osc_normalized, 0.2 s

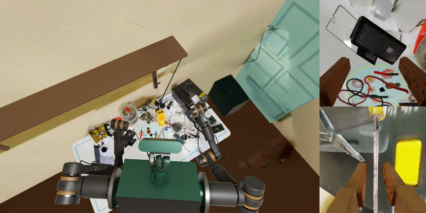R 636 -240 147, 56 7 -82, -63 -61 -48, 15. L 335 284 139, 1 0 -100, 100 9 1, 47. Camera 11 -9 1367, 42 3 -91, 5 -100 -1

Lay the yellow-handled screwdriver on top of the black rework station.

[0.006, 0.005, -0.002, 0.003, -0.005, 0.000, 0.46, 0.000, 0.000, 0.000, 0.000, 0.000, 0.000, -0.32]
